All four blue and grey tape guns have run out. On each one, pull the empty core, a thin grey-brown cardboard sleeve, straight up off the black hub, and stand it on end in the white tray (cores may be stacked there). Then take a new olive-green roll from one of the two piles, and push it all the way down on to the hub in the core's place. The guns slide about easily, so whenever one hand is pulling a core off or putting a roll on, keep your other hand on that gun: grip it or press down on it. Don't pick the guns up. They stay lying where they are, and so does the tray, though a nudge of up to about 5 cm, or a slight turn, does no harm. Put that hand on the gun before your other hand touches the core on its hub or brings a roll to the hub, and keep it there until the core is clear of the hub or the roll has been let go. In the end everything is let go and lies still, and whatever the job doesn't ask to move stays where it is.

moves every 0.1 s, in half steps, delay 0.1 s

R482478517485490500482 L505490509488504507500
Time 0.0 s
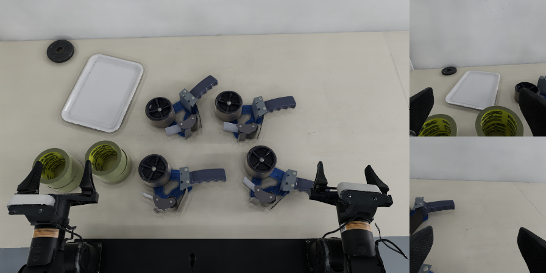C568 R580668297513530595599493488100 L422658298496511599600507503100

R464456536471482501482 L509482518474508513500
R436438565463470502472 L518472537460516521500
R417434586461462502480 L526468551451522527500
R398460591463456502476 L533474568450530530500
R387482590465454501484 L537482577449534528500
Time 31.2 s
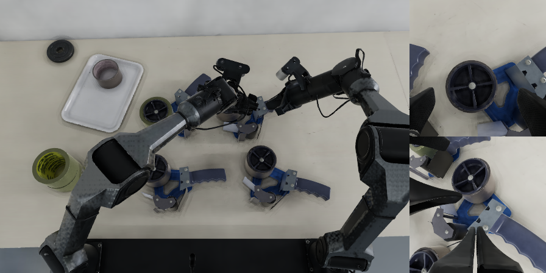C568 R545689349437577510557538573002 L519689355519587546593500463097

R487514506
R476528512
R473538514 L500516515
R476546512 L499534527
R488542507 L502556532
R497538503 L505570528
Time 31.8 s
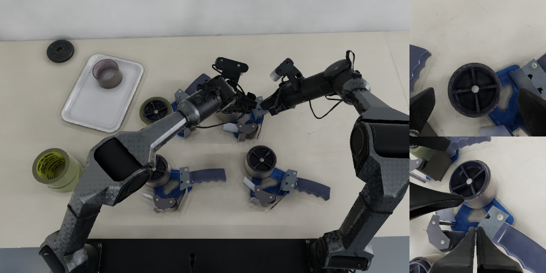C568 R542693351436577510557538573002 L518693359517587546594500465097

R499536498 L509574518
R500538494 L512572513
R500532494 L508550508
R500526494 L505530503
R500522494 L502514501
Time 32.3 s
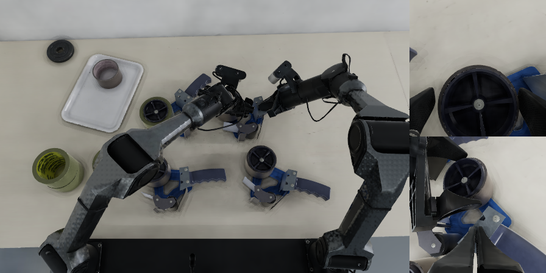C568 R542696351436576511557537573002 L518705361518587546593500464097

R500522494 L504506501
R500522494 L504506501
R500522494 L504506501
R502522493 L502506499
R502520491 L502506499
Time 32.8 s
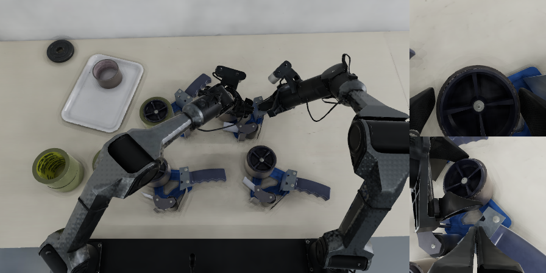C568 R541696351436576511557537573002 L519705361518587546593500463097

R500520492 L502504499
R500520492
R502518491
R502518491
R502520491
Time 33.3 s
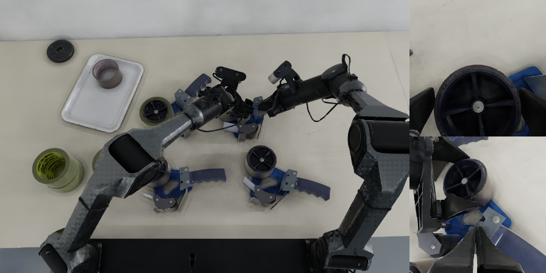C568 R541696351436576511557537573002 L519706361518587546593500463097

R502518491 L499500498
R502518491 L500504494
R502518491 L500504494500502500475
R502518491 L501500496500502500475
R502520491 L502496499500500500487
R502518491 L499496498500500500490
R502518491 L499496498500500500490
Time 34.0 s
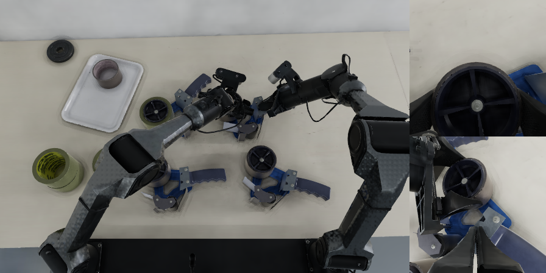C568 R541696351436576511557537573002 L519707361519587546593499463082

R502518491 L499496498500500500490
R502520491 L496494501503500505490
R502518491 L495492503506500509490
R502518491 L495478503504500507490
R502518491 L493468504502500506490
R502520491 L494472502
R502518491 L496478501
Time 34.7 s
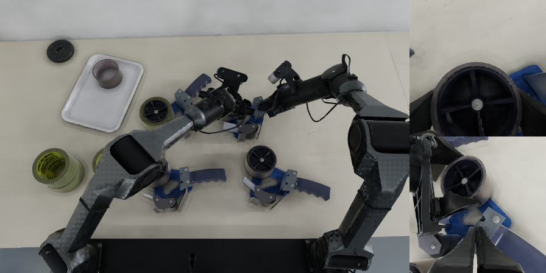C568 R541696351436576511557537573002 L519705361516587547593503463082

R502518491 L496482501
R502518491 L497484503
R502518491 L497484503
R502520491 L497484503
R502518491 L496488501
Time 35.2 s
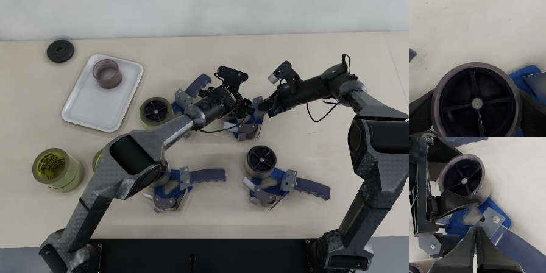C568 R541696352436576511557537573002 L519704361516587547593503463082

R502518491 L496492501
R502518491 L497496503
R502518491
R504518491
R504518491
R504518491 L498472501
R502518491 L498444501
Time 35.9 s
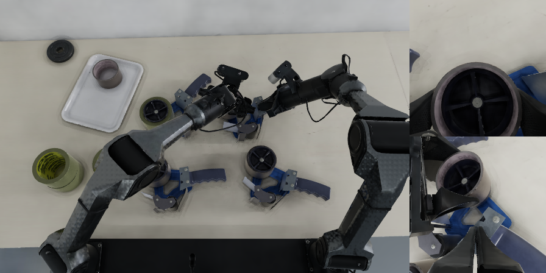C568 R541696352436576511557537573002 L519702361516587547593504463082

R502518491 L498418501
R504518491 L498406501
R504518491 L463414502502494499490
R504518491 L430426502500490500490
R504518491 L391458502500482500490
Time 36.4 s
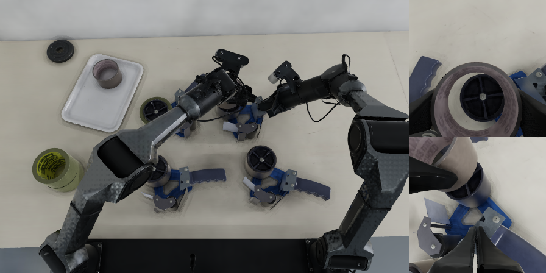C568 R541696352436576512557538573002 L513683362514586549594504465082

R504518491 L362484502498478501490
R502518491 L350502503499476498490
R502518491 L347504508503476497490
R504518491 L351506509505478497490
R504518493 L351510509505478497490
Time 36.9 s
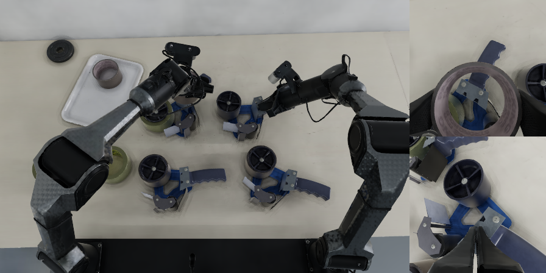C568 R541696352436576512557538573002 L480680362504587549598506482082

R504518491 L354520510503478495490
R504518491 L354526510503478497490
R502518491 L356536510503480497490
R502518491 L357544507503480497490
R504518491 L359550508503480497490
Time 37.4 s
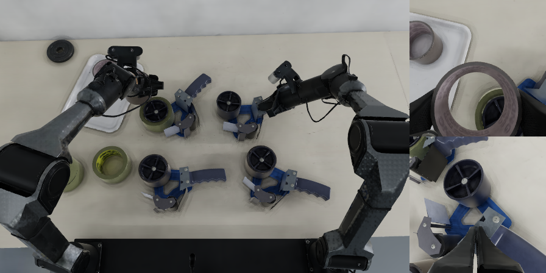C568 R541696352436576512557538573002 L445685363494587549600506501082

R504518493 L359552508503480497490
R504518491 L364556509503480497490
R502518491 L368562510503480497490
R504518491 L411578507501488498490
R504518491 L452590505501494498490
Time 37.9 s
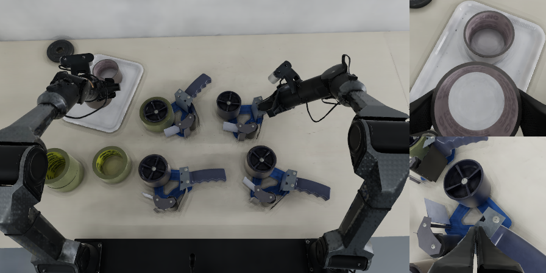C568 R541696352436576512557538573002 L414695364486586549598506517082

R504518491 L489568505
R502518491 L505540505
R502518491 L512520505
R504518491 L511516503
R504518493 L511516501
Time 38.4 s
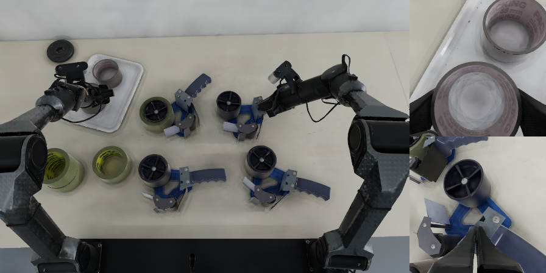C568 R541696352436576512557538573002 L412701365486586549598506518082

R504518491 L511516501
R502518491 L511514501
R504518491 L508510500
R504518491 L504506499
R504518491
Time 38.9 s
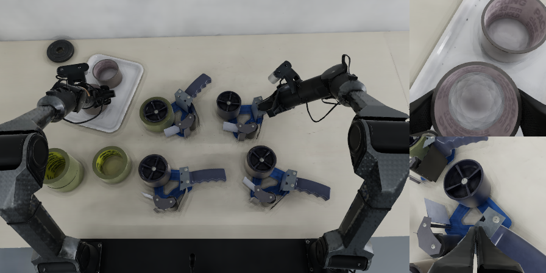C568 R541696352436576512557538573002 L412703365487586549598505518082

R502518491
R504518491
R504518491
R504518491 L504506501
R502518491 L506514500
R502518491 L506520500
R504518491 L508522500
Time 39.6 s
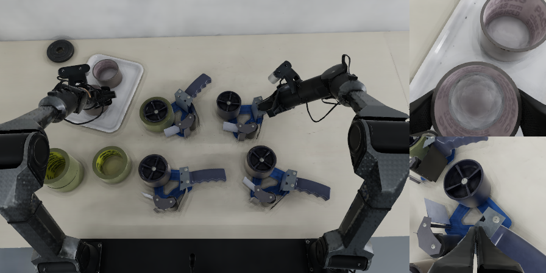C568 R541696352436576512557538573002 L413705365487586549598505518082

R504518493 L506514500499500498518
R504518491 L504506501499500498518
R504518491 L502500499500500500511
R504518491
R502518491
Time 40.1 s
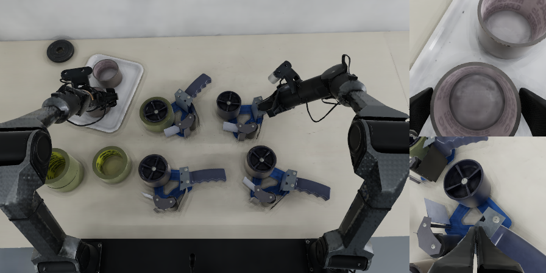C568 R541696352436576512557538573002 L413707365487586549598504518098

R502518491
R504518491 L502466499
R504518491 L501432502
R504518491 L489404474500496500495
R504518491 L478390448502490499495
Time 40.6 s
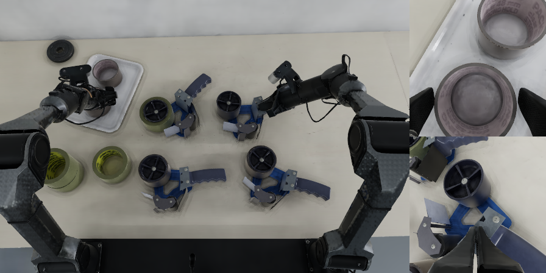C568 R541696352436576512557538573002 L414700364487586549598505518097

R504518491 L461410401499480498486
R502518491 L446436365497474497488
R502518491 L436458345495468495484
R504518491 L435464341497466495488
R504518493 L437472341499466496483
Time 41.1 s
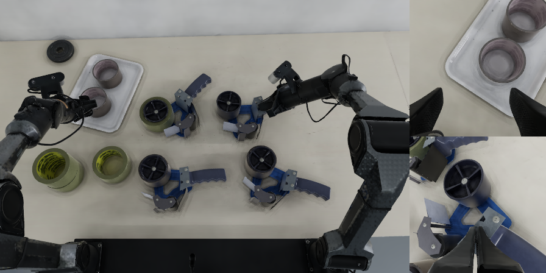C568 R541696352436576512557538573002 L404685339481586547595503532073

R504518491 L439478340499468496488
R504518491 L439488340499468496484
R502518491 L441494340497470497488
R502518491 L451500362497474497488
R504518491 L461500384497480497493
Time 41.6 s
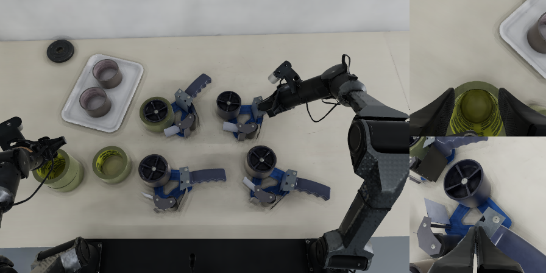C568 R541696352436576512557538573002 L391682307473587542585501553047

R504518493 L480500431499490498500
R504518491 L493500467
R502518491 L501500489
R502518491 L503498495
R504518491 L501498496
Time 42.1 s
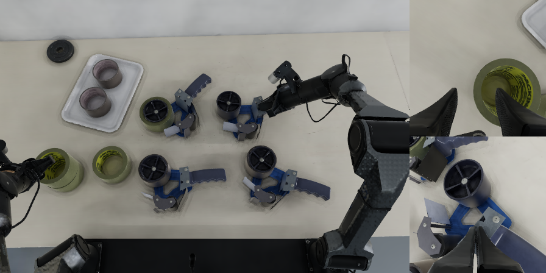C568 R541696352436576512557538573002 L389682299472587541583501556045

R504518493 L501498496
R504518491 L501500496
R504518491
R504518491
R504518491
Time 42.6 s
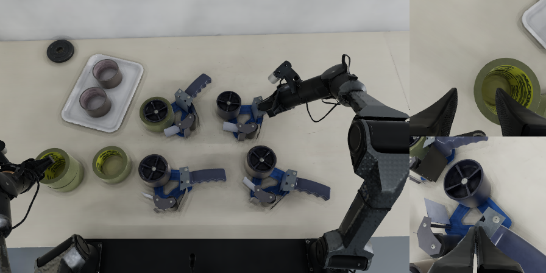C568 R541696352436576512557538573002 L389682298472587541582500557045

R502518491
R502518491 L496524507
R504518491 L492548517
R504518491 L491564519
R504518491 L490568517
R502518491 L493546514
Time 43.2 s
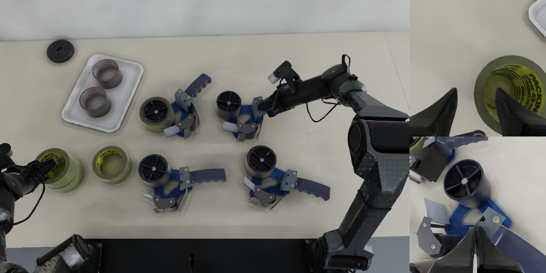C568 R541696352436576512557538573002 L388692299472588539582500558045

R502518491 L495520512
R504518491 L497506511501502502460
R504518493 L500504508500502500460
R504518491 L500502506500502500471
R502518491 L500502506500502500487
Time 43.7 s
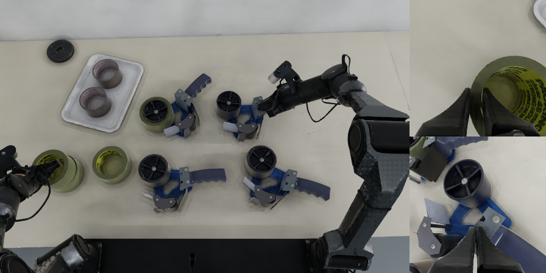C568 R541696352436576512557538573002 L388693300472587540581500558014

R504518491 L500502506500502500487
R504518491 L499502504500500500487
R504518491 L499474504
R502518491 L501448502
R502518491 L527430518502510501490
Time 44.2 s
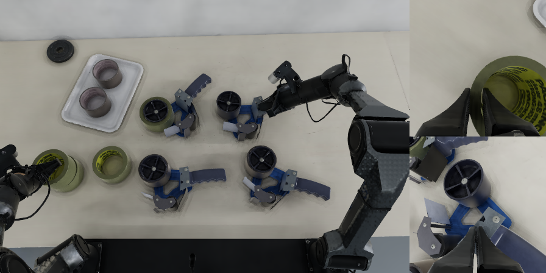C568 R541696352436576512557538573002 L388692300473588539582500558014

R504518491 L552420532505520503490
R504518491 L591440552507532504490
R504518491 L616460564510542506490
R504518491 L631472573512546505490
R504518491 L632472577514546505490
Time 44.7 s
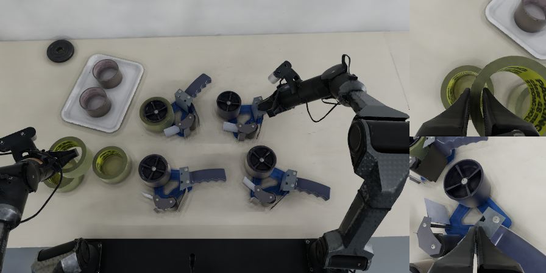C568 R541696352436576512557538573002 L407683310482587546594501534014

R504518491 L633474580515546502490
R504518491 L636474584516548500490
R502518491 L639474587516548500490
R502518491 L642474589516550498490
R504518491 L643474586516550498490
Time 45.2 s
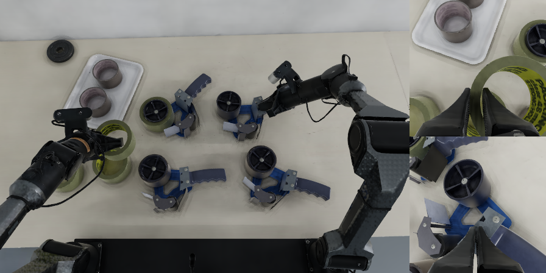C568 R541696352436576512557538573002 L436681325499584555600501499014

R504518491 L644474584515552496490
R504518491 L646474583515552496490
R504518491 L648474583515552494490
R502518491 L650472582514552492490
R502518491 L650470580516552491490
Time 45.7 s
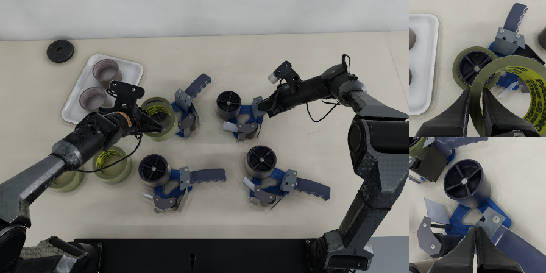C568 R541696352436576512557538573002 L465681342521580556593501463014

R504518491 L650470580516552491490
R504518493 L650470580514552490490
R504518493 L645482579512546491490
R504518491 L641498572510540491490
R502518491 L616514556506526492490
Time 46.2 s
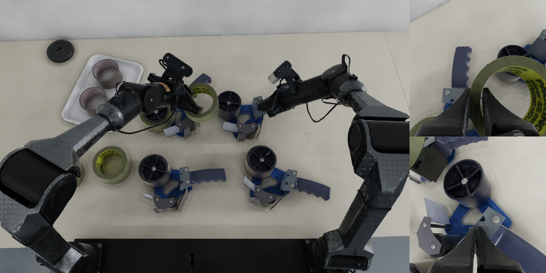C568 R541696352436576512557538573002 L495681358544575549574501433014

R502518491 L592522542503514495490
R504518491 L554508525503506495490
R504518491 L526490514
R504518491 L510476506
R504518491 L506468507505498495490
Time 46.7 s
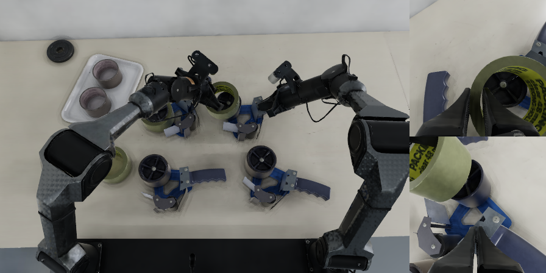C568 R541696352436576512557538573002 L506688363547576546569500428014

R504518491 L506468507505498495490
R504518491 L508468506505498495490
R502518491 L505472505
R502518491 L505476503
R502518491 L502484501
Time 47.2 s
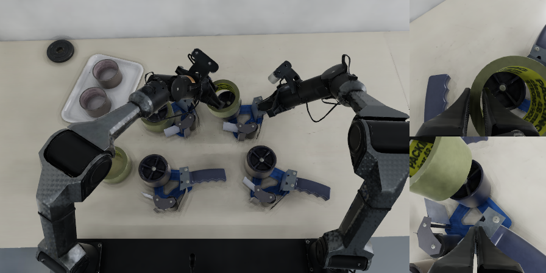C568 R541696352436576512557538573002 L507686364548574547570500429014

R504518491 L502492501
R504518493
R504518493
R504518491
R504518491
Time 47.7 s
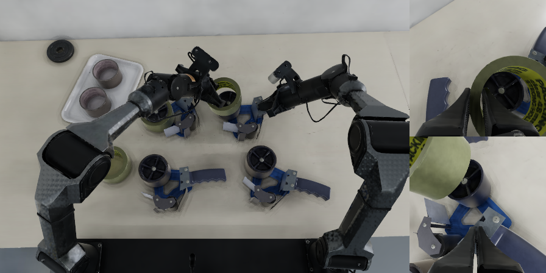C568 R541696352436576512557538573002 L507685364548574548570500429014

R502518491 L502512501
R502518491 L507526504
R504518491 L512534507
R504518493 L515542510
R504518491 L518538512499500502490
R504518491 L519530516
R502518491 L517528516485500514490
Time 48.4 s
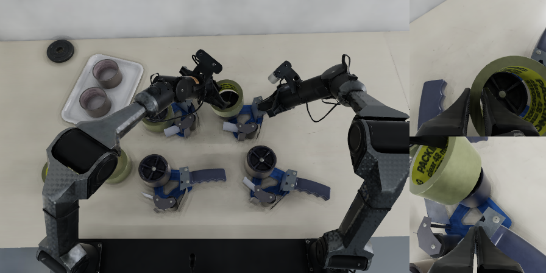C568 R541696352436576512557538573002 L511690366548574547570501428014

R502518491 L512534513470500529490
R504518491 L506544509469498531490
R504518491 L502552501474496526490
R504518491 L499544498484498517490
R504518491 L497532497490498509490
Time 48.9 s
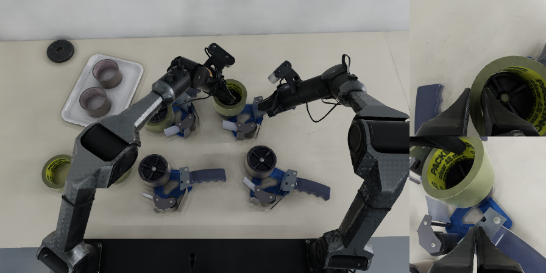C568 R541696352436576512557538573002 L512695368535586536570501428014

R504518491 L495522495495500503490
R504518491 L497516497
R504518491 L497514497
R504518491 L495516497
R502518491 L497514497
R502518491 L497512497
R504518491 L497510497
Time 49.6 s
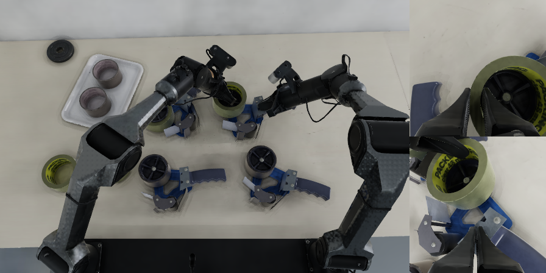C568 R541696352436576512557538573002 L512696368534587535570501429014

R504518491 L498508499
R504518491 L498506499
R504518491 L498506499
R504518491 L498504499
R502518491 L497504497
R504518491 L499502496
R504518491 L499502498
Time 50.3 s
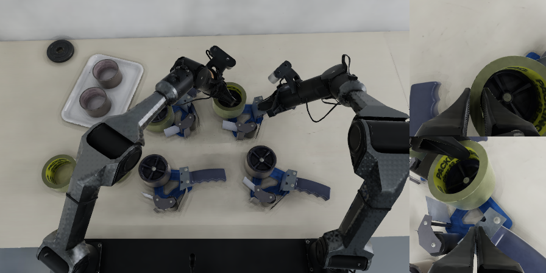C568 R541696352436576512557538573002 L512697368535587534570500429014

R504518491
R502518491
R504518491 L498500499499500502515
R504518491 L499500498499500502515
R504518491 L499500498499500502511
R504518491 L501498504
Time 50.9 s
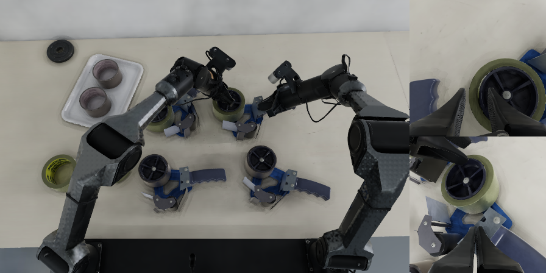C568 R541696352435575512557538573002 L512697367534588533570500428027

R504518491 L502498506
R501518489
R502518491
R504518491 L507486494500500500529
R504518491 L514470490500500500529
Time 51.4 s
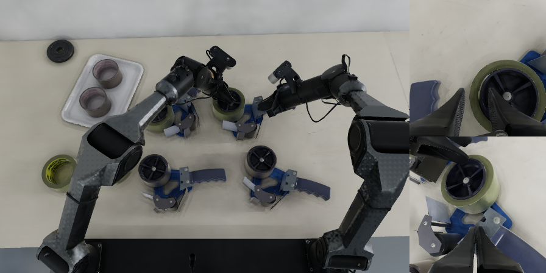C568 R541696352436575512557538573002 L512697368534588533570501428041

R504518491 L527474478499500498531
R504518491 L539482469499500498518
R504518491 L543492468501500498521
R504518491 L543498468501500498514
R504518491 L526510481501500498507
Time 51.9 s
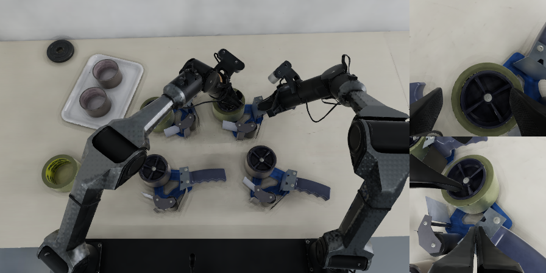C568 R541696352436575512557538573002 L519696362533589532569500428084

R504518491 L512522493
R504518491 L504530499
R502518491 L500536500
R504518491 L500528500
R504518491 L500516500
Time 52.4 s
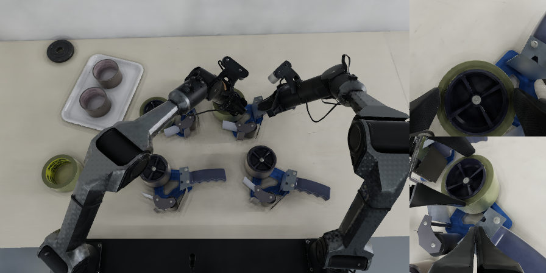C568 R541696352436575512557538573002 L520700361534588533570500428085

R504518491 L500512500
R504518491 L498512499
R504518491 L498512499
R502518491 L498512499
R502518491 L498512499
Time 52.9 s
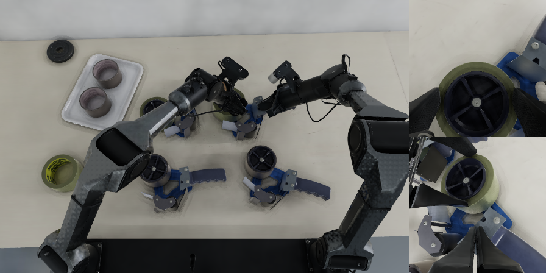C568 R541696352436575512557538573002 L520700361535587534570500428085

R504518491 L497510497
R504518491 L497510497
R504518491 L497486497
R504518491 L497460497
R502484491498500499500 L506440476498502501500
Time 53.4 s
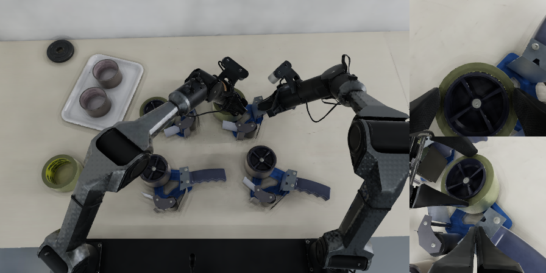C568 R541696352436575512557538573002 L520700361535588534570500428085

R502452491 L516420459500504500500
R515448446498510501500 L534426427503506497505
R528444404499518502500 L546442401503508497505
R538458372501524504500 L550460385501510498505
R547474365501530502500 L554466384503510495500
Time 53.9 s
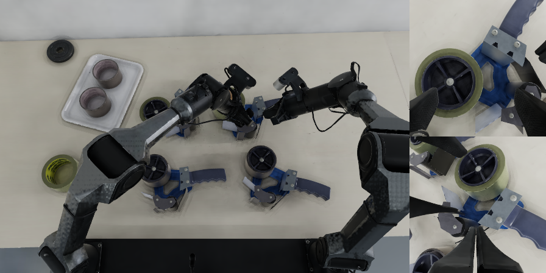C568 R545691337437577514563540566002 L524694344533590528566500425091

R548482363502532501500 L553464389505510495500
R548486363503532503500 L554460390504508493500
R546486363503530503500 L553460395504508493506
R546488363503530503500 L551462395504508493506
R535488383501524504500 L545464413504506493500
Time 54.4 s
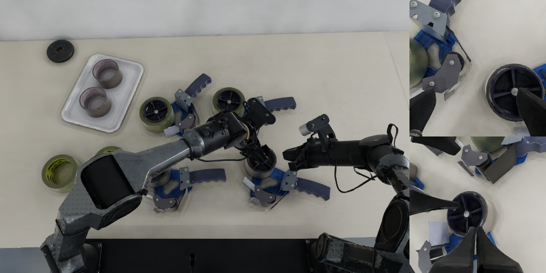C568 R556689307442576528578542547002 L533693320533591525560500420097

R527490398501516504500 L539466430504504493500
R513490439501506502500 L528466464504502493500
R502490470 L517466487504500493500
R497490490 L511466501504500493500
R497490497 L510468506504498493500
